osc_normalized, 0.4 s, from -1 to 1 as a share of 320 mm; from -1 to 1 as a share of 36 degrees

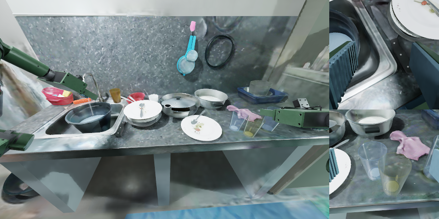R 508 -431 203, 91 0 -42, 0 -100 0, 86. L 601 347 236, 58 -27 -77, -42 -91 0, 49. Base. Head 0 31. Camera 134 1 445, 85 1 -52, 1 -100 -1

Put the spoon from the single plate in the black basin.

[0.000, 0.000, 0.000, 0.000, 0.000, 0.000, -1.00, 0.000, 0.000, 0.000, 0.000, 0.000, 0.000, -0.12, 0.054, 0.011, -0.006, 0.000, 0.000]
